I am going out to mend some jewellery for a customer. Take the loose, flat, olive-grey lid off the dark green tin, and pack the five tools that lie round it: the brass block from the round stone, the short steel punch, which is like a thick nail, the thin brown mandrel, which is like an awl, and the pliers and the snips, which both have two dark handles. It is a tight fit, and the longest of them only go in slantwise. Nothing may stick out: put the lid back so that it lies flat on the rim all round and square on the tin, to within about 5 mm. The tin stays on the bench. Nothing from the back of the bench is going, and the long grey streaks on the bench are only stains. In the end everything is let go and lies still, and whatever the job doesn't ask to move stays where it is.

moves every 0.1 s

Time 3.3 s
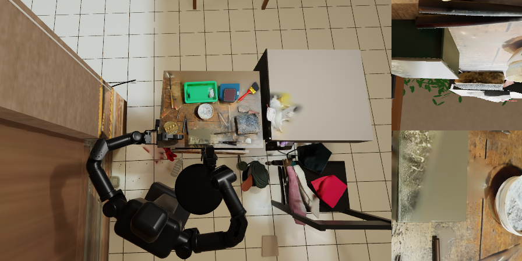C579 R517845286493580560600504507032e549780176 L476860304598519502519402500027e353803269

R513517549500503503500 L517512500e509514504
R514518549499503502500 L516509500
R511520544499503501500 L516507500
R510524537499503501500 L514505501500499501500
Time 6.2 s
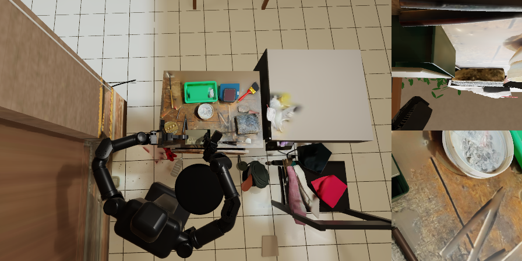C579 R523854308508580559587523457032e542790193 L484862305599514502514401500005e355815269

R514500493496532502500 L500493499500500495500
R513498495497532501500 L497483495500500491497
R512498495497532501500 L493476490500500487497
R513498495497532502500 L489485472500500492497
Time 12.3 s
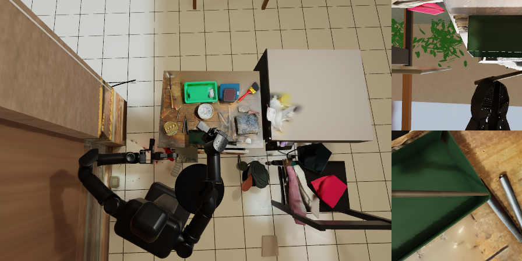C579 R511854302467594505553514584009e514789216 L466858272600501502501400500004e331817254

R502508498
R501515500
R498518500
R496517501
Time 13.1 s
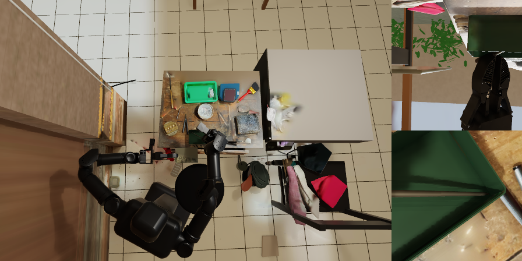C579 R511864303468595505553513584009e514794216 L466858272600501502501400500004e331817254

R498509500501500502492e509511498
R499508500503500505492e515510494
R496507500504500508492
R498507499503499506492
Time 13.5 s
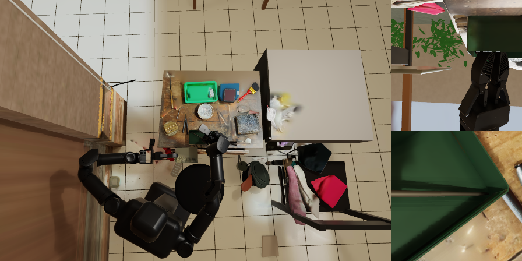C579 R512868303463593508552513584009e519797214 L466858272600501502501400500004e331817254

R498504499501500504492
R498502500
R498499501
R498499501
R498499501
R498499501
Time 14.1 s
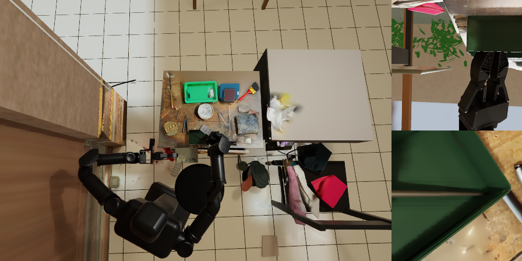C579 R512869303460591509552514584009e521798214 L466858272600501502501400500004e331817254

R498500500
R498500500
R498499500
hold
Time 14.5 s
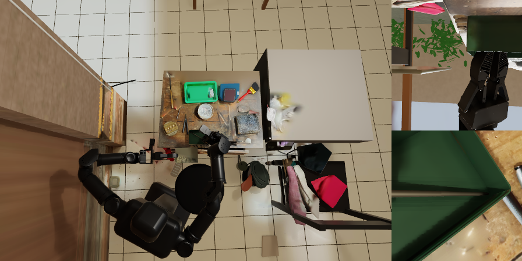C579 R511869303460591509552514584009e521798214 L466858272600501502501400500004e331817254

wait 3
R499499501501500500514
R499499502501500500508
R500499501500500500506
R500500501
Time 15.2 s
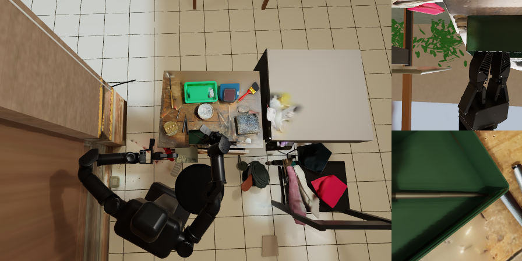C579 R511868303460591510552514584016e521798214 L466858272600501502501400500004e331817254

R499492501
R499484500
R502469500500503499500
R503460499501506499500
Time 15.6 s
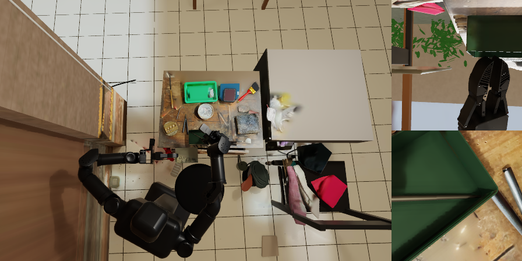C579 R511863303461591510554514583016e521794213 L466858272600501502501400500004e331817254

R511470496502521498500
R518485493503535497500e529482476
R518494487502538497500e528495478
R512494488502537499500
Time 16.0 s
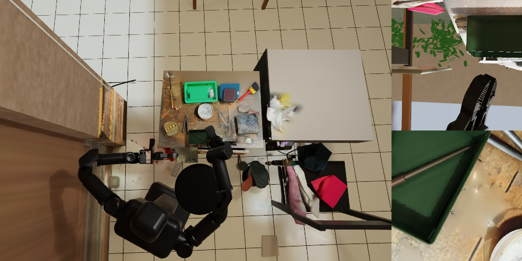C579 R519855301474592529585508552016e530786205 L466858272600501502501400500004e331817254

R514497488501538498500
R518497488502540498500
R522497486502546498500e524523482
R528497483502551497500e530522474
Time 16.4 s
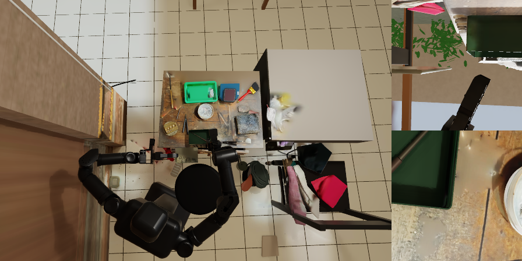C579 R523854300491590542599505512016e536792201 L466858272600501502501400500004e331817254

R527497481500545497500e527518476
R533499473497552497511e528519471
R537502468496559497511e527518471
R537506465496562497516e521515476
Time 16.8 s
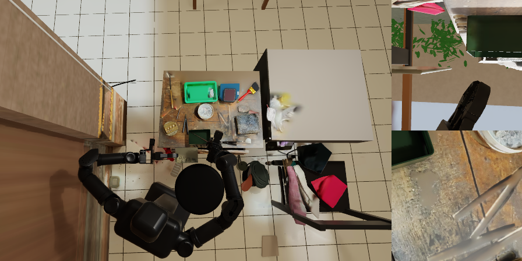C579 R532850298517588545592503461026e542796195 L466858272600501502501400500004e331817254

R532510463495560498511e512509485
R526511466497555498515e503504497
R523508473499551498511
R516505482500539498511
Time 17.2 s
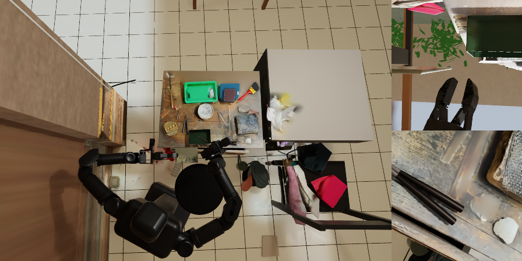C579 R543852288542588523548500412041e544798193 L466858272600501502501400500004e331817254

R508505491501524498507e489488512
R505502496500511498500e493487506
R503498500500503498500
hold
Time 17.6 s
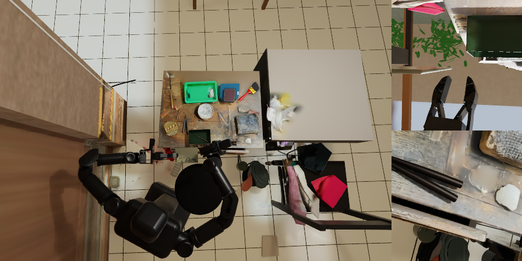C579 R544853286548587514529500404047e541796196 L466858272600501502501400500004e331817254

hold
hold
R506506504500503501500
R510511508500506501500
R517521514499509502500
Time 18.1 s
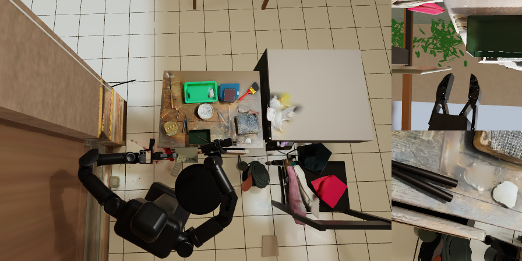C579 R547854288548587512525500403047e540796198 L466858272600501502501400500004e331817254

R521527518499512504500e479507523
R524529517499513504500e475511525
R526526517499513502500
R517525511499508502500
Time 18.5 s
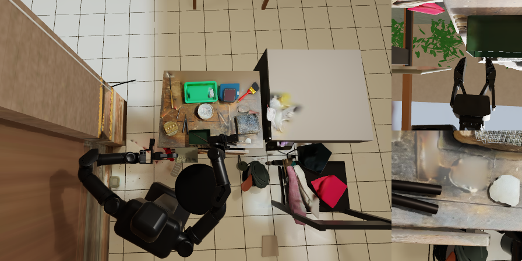C579 R556866296544590503507500400047e530801208 L466858272600501502501400500004e331817254

R510522505500504501500
R506518501
R503518500
R502511499499500500460
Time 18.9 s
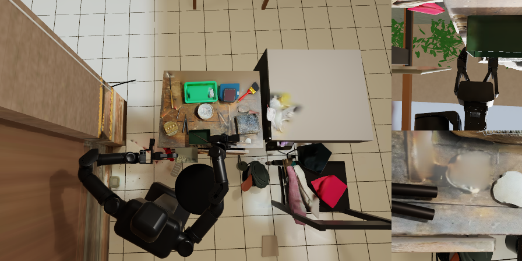C579 R558872296543590502504500400043e527806210 L466858272600501502501400500004e331817254

R501505499499500500460
R500501500500500500463e500507500
R499501500500500500478e501507499
R498503500500500501478
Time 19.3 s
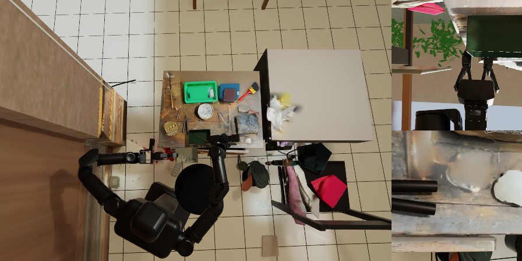C579 R558873296544590502504500400024e527807210 L466858272600501502501400500004e331817254

R500501500500499500478
hold
hold
hold
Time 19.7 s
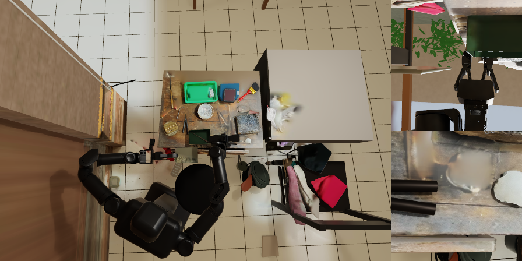C579 R558873296544590502505500400024e527807210 L466858272600501502501400500004e331817254

hold
R500495500
R500488500
R492469502501501500490
R485454504503501501490
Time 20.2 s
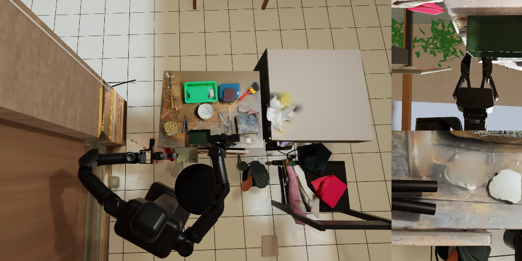C579 R557868296544590501504499400024e527805210 L466858272600501502501400500004e331817254

R468458509510501503490
R457468511515503505490
R445485512518502506490
R442493513521503507490
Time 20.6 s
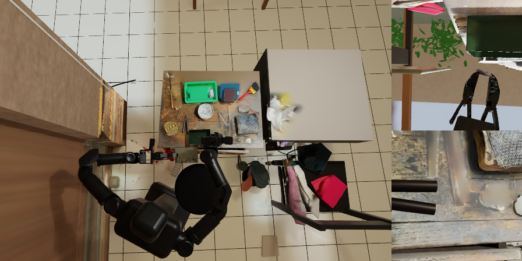C579 R539855301538590521498523403024e531801207 L466858272600501502501400500004e331817254

R440500511520503507490
R440501511520503507490
R444501510516502506490
R448502508512501505490e485505511
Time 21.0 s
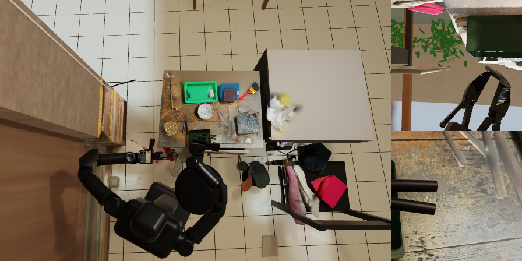C579 R517855306532585542490547412024e530806208 L466858272600501502501400500004e331817254

R462500507508500503490e486500510
R473499504504500501490
R489498503
R495500501
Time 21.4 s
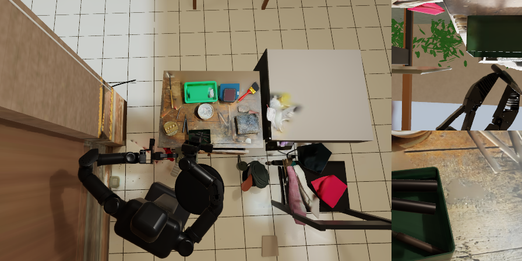C579 R507855307530583547489552415024e526807211 L466858272600501502501400500004e331817254

hold
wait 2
R501501504501498499490 L500502495
R500503509501497498490 L500504490
R501508512501496497490 L500506486
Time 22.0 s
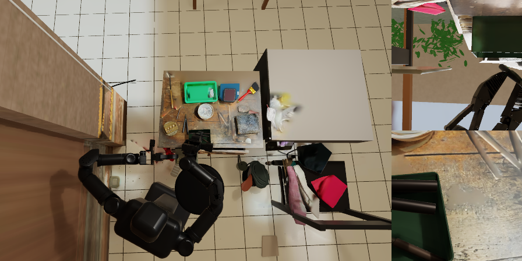C579 R508856310531582549493553416024e526807211 L467859270600500502500400500004e331817254

R500511514501494496490 L500506486
R500515507500496498490 L499504491
R500517502 L499502497
R500516500
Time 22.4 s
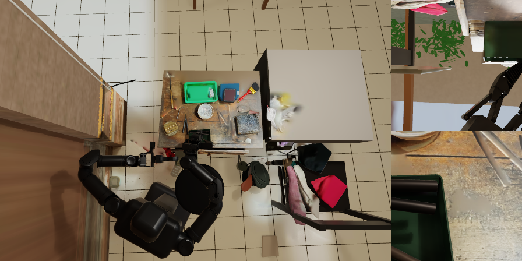C579 R508861312530581551498554416024e525810211 L467860267600500502500400500004e331818254

R500514500
R500511500
R500512500
R500512500
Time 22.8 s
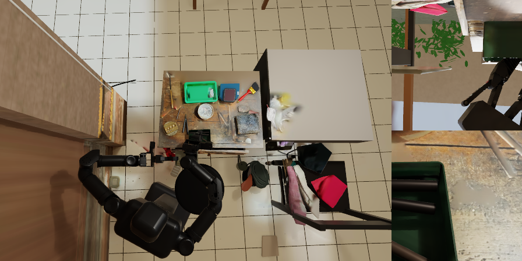C579 R508866312530581551498554416024e525813211 L467860267600500502500400500004e331818254

R500512500
R500507500
R500502500
hold
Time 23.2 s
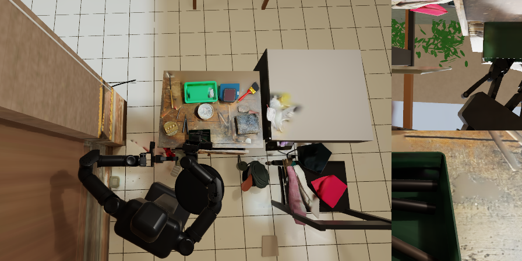C579 R508869312530581550498553415024e524815211 L467860267600501502501400500004e331818254

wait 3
R500500500500500500514
R500500500500500500507
R500500500500500500505
hold
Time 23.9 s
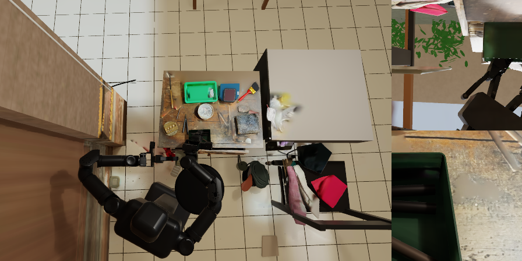C579 R508869312530581550498554416030e524815211 L466860267600501502501400500004e331818254

R500492500
R500484500
R498470500500499499500
R498462500500498498500
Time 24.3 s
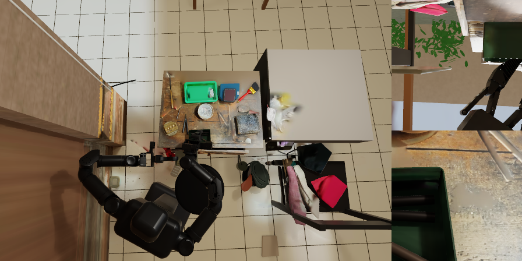C579 R507863312531581550498553415030e525811211 L466860267600501502501400500004e331818254

R489469503500484490500
R480481504500471483500
R476493502499467480500
R476495502499467480500
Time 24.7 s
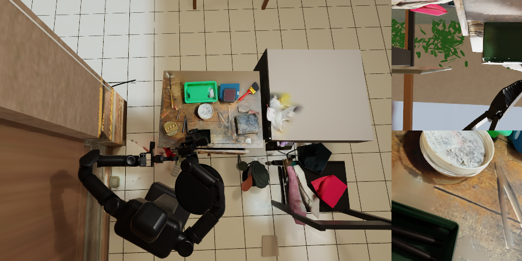C579 R499853314527574562543548424030e529802208 L466860267600501502501400500004e331818254

R477497502499467480500
R478497502500467479500
R478498502500467479507
R478499502499468480507
